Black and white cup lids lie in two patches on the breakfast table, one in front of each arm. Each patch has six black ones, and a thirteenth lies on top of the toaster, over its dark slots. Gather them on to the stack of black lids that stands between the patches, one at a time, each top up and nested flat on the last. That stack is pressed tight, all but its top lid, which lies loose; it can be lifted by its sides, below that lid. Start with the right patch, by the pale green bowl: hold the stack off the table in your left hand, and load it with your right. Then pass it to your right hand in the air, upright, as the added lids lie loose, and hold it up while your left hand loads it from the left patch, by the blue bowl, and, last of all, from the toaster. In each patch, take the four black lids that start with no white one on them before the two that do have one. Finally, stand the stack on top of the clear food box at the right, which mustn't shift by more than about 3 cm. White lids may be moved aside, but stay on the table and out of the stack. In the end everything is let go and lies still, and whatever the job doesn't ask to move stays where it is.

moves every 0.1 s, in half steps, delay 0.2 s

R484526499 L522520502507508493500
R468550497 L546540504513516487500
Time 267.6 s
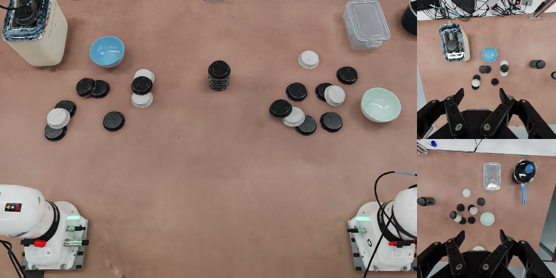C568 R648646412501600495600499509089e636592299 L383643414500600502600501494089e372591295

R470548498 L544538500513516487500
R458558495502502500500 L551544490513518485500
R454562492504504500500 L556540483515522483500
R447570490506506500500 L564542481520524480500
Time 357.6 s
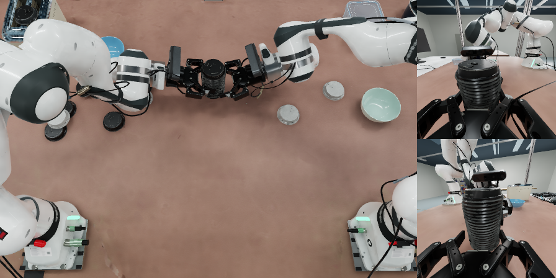C568 R500737400405527482482502598089e637647358 L504730401597523502502500400084e405620334

R476506500
R476506500
R478504500
R482502501
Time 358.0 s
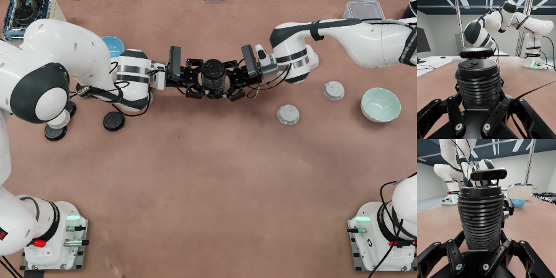C568 R497738399405527482482502598089e636648359 L504730401597523502501500400084e405620334

R488502503
R492500503
R494500503
R498500502
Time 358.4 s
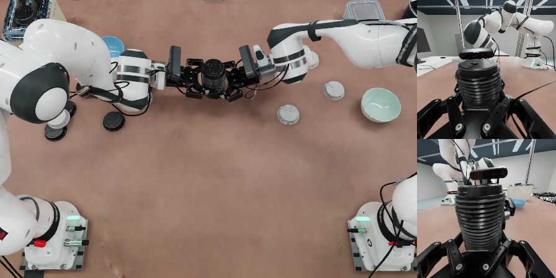C568 R495739399405527482482501598089e634649359 L504729401597523502501501400084e405620334

R500500502
R502498502502498502484
R504498502502498502484
R504498500500498500485
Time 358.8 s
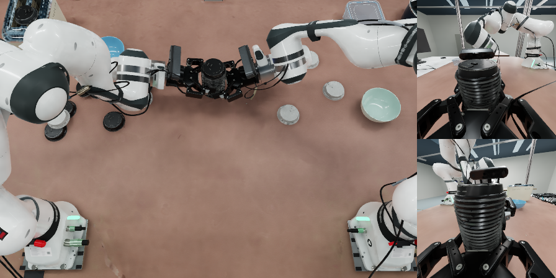C568 R495739399405526482482501598089e634649359 L504729401597523502502501400084e405620334

R504498498500498500489
R504498498500498500489
R504498498500498500489
R504498498
R504498498
R504498498
R502498498
R502498496
R502498496
R502500496
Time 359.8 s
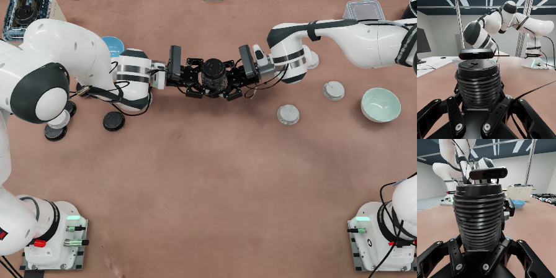C568 R495738400405526482482500598085e634650359 L504729401597523502502501400084e405620334

R502500496
R502500496
R502500496 L498502500500500502514
R502500496 L498502500500500502505
L476496498500500502505
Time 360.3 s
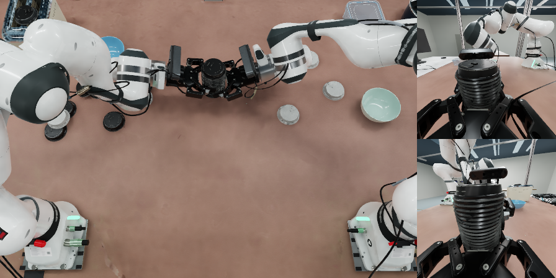C568 R495738400405526482482500598085e634650359 L505729401597522502502501400084e405620334

L454492498
L426486496
L400476494498500502500
L392468493
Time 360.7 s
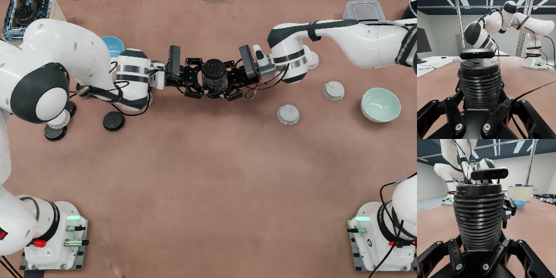C568 R495739400405526482481500598085e634650359 L503730402597523502502501400088e405620334

L391464485489488509500
L398464473481478516500
L405472458474472524500
L408474452469468530500
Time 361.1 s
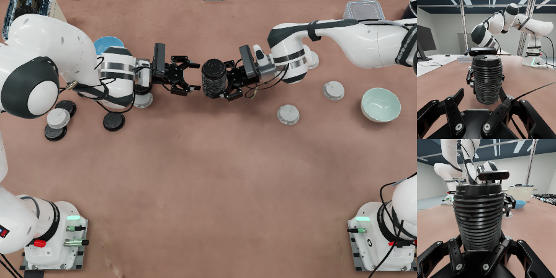C568 R495739400405526482481500598085e634650359 L490730405597525505506498400089e400616333

L408480450469464530500
L408484448469460530500
L410490446469460530500
L410494446470460528500
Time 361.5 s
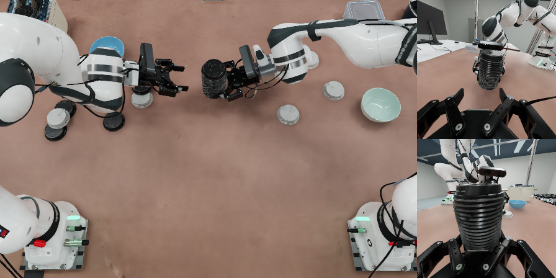C568 R495738399405526481481500598085e634649359 L477729402590540515522487403089e395607325

R486500497500504500490 L410494448470460528500
R473502490500506500490 L410496450470460528500
R448502478498510502490 L410496450470460528500
R426504468498512502490 L412496451470462526500
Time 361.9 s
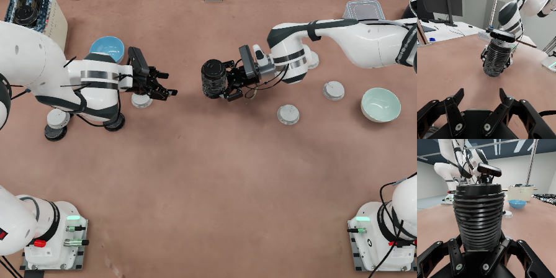C568 R495738399405526481481500598085e634649359 L466731398581554523540478411089e392601316

R409506462500514504490 L414496449470464526500
R401510460500516506490 L414496449472464528500
R426512476500514506490 L435490457480476520500
R427514482499514508490 L437490457480476520500
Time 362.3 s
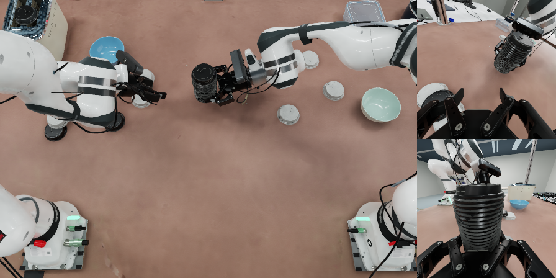C568 R486737393405529485485500599085e630649359 L452734394564571529563472428089e389597309

R427512490499516510490 L431492456478474522500
R440510503499516510490e487590515 L443492463482480519500
R432512498497516510490e481606514 L439492461482476519500
R424514496497518508490 L433492458480474522500
